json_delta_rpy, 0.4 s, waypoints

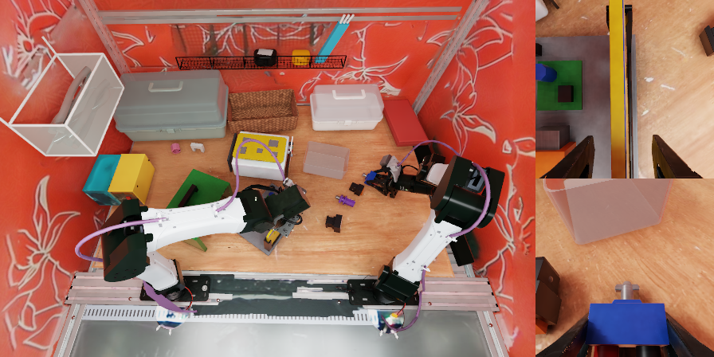R 375 -335 20, 45 73 -51, 84 -54 -2, 44. L 189 -17 116, 40 -27 -88, -57 -82 -1, 36. Camera -117 12 845, 51 3 -86, 2 -100 -2

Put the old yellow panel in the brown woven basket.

{"right": {"position": {"x": 0.0, "y": 0.1, "z": 0.0}, "grip": 0.00}, "left": {"position": {"x": 2.1, "y": -1.5, "z": 4.9}, "rotation": {"roll": -0.9, "pitch": -0.6, "yaw": -0.1}, "grip": 0.38}}
